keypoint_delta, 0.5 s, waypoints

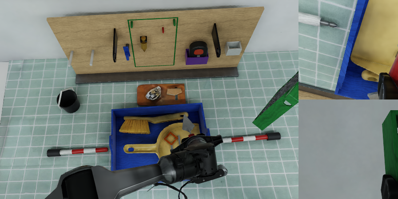R 353 401 299, -22 4 98, -19 98 -8, 5. L 104 756 231, 4 89 46, -96 17 -23, 18. Camera 858, -4 89 45, 100 4 0

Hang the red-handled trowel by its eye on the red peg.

R500500500499505500501495501 L480473563529484529471473541
